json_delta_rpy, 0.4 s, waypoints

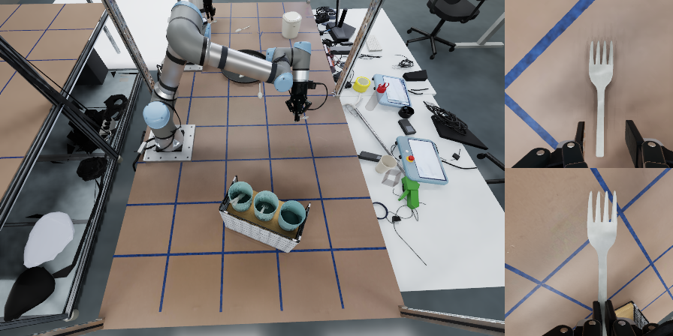R 675 -390 210, 0 -60 -80, 75 -53 39, 7. L 150 854 50, 0 0 -100, 74 -67 0, 40. Camera 427 -1104 1022, 2 48 -88, 100 -4 0

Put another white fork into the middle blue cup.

{"right": {"position": {"x": -30.1, "y": -183.8, "z": 60.6}, "rotation": {"roll": -8.8, "pitch": 10.5, "yaw": -2.6}, "grip": 0.00}, "left": {"position": {"x": -0.2, "y": 0.0, "z": -0.2}, "grip": 0.45}}
